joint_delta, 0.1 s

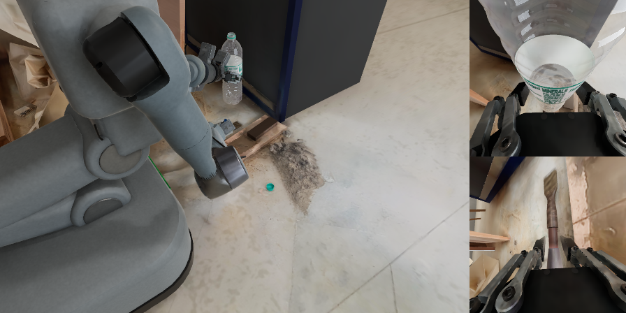R joints -43 83 -46 60 86 -4 15, 358 204 24, 36 60 -72, 11 -79 -60, 32. L joints 70 -71 3 -114 -41 20 -69, 465 210 299, 77 35 -53, 42 -91 1, 77. Camera -120 -661 993, 38 56 -74, 83 -56 0

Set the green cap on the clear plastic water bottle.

R498486501524504496514501 L500500500500500500500459
